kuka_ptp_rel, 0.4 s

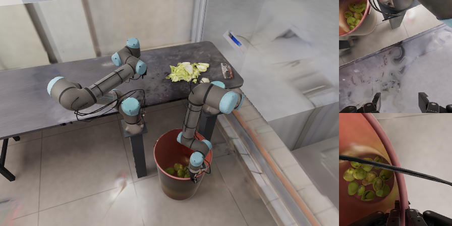R joints 218 -40 118 -166 -92 43, -407 5 -216, 4 -1 -100, -100 7 -4, 9. L joints 30 -136 134 -95 -83 -37, 253 198 228, 17 -5 -98, 38 93 2, 64. Camera -995 399 1251, 62 -23 -75, -32 -95 2

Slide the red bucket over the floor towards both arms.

R: PTP_REL {A1 2.32, A2 0.23, A3 -1.42, A4 1.42, A5 -0.21, A6 0.64}
R: GRIP(0.3)
L: GRIP(63.9)
